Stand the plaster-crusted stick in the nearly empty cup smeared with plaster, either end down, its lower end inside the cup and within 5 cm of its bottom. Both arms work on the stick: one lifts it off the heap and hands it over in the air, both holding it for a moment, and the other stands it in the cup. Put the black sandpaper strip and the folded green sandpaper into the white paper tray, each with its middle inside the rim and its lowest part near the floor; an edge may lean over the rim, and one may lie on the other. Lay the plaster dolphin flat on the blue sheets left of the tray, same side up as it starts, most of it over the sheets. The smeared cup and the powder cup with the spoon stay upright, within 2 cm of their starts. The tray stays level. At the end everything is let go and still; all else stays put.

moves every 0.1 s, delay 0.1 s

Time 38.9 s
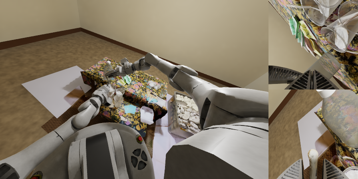C543 R471629414423562512558562552037e568560333 L478637399512529595432572487003e423592250 E474548

hold
R505496498
R512492498
R523488497502504500538
R530484498504507499538
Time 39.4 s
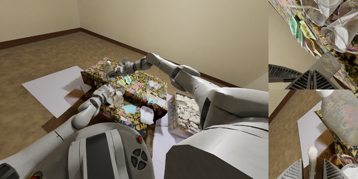C543 R474627413423562513559562552046e572560331 L478637399512529595432572487003e423592250 E474548

R536496496507511497520
R535502497509514496500
R536509493510515495500 L501500499498499497498
R535508495510516496500 L503499498496498494498
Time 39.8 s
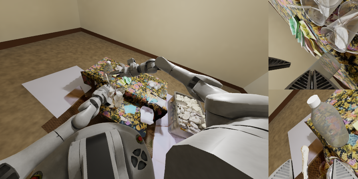C543 R486624413429562533569553549075e593561320 L478637399512529595433573486003e423593250 E474548

R534507495510516496500e538498462 L506498497493497489498
R533507495510516496500e530498466 L508498496491495486498
R532514489509515496500 L510497495491495485498
R532510492510515495500 L511497494491495484498
